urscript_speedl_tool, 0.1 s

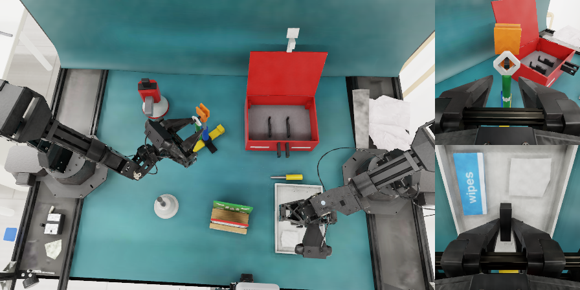R 246 964 118, 1 100 -3, -100 1 6, 16. L -62 814 351, 72 19 66, 68 -1 -74, 33. Camera 988, 0 94 34, 100 0 0

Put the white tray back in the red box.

speedl(in_tool([-0.094, 0.028, -0.212, -0.06, 0.05, 0.51]), a=5) # right
rq_move(255) # right
speedl(in_tool([-0.013, -0.131, -0.114, 0.72, -0.42, -0.26]), a=5) # left
rq_move(85) # left
